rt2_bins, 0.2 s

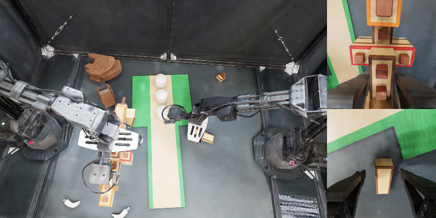R 54 -135 30, 0 0 -100, 97 -24 0, 60. L -81 133 222, 6 3 -100, -3 100 3, 31. Camera -260 -17 867, 44 2 -90, 8 -100 1

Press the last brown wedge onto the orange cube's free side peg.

0 128 128 123 128 128 128 8 128 128 128 128 128 128 255
